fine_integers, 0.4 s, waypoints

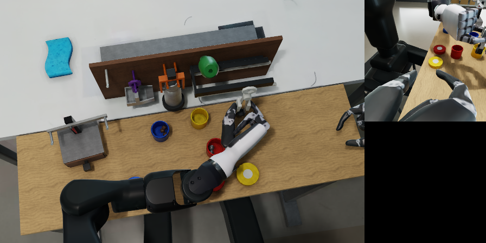R 377 -323 180, -32 89 -34, 95 32 -4, 29, tips 7 96 172, 8 143 187, -6 95 121, -25 98 124, -43 98 120. L 487 -120 148, 99 5 -14, 4 -100 -3, 28, tips 4 114 163, 5 167 168, 14 112 108, 34 115 106, 51 120 104. Camera 182 60 1021, 31 -4 -95, -13 -99 0
37732,-32345,17980,-11834,-16091,-7844,2863,652,9573,17214,816,14281,18693,-637,9452,12069,-2455,9787,12378,-4289,9830,11981,48693,-11971,14813,-23305,-158,-20296,2817,425,11401,16326,522,16703,16784,1380,11211,10805,3439,11525,10596,5127,11961,10434

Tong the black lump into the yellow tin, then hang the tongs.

37675,-32308,17926,-11835,-16191,-7698,3368,651,9645,17186,820,14152,18668,-637,9452,12069,-2455,9787,12378,-4289,9830,11981,49847,-8385,19405,-24314,3049,-21759,1947,425,11360,16337,521,16723,16785,1377,11213,10795,3438,11526,10594,5126,11961,10431
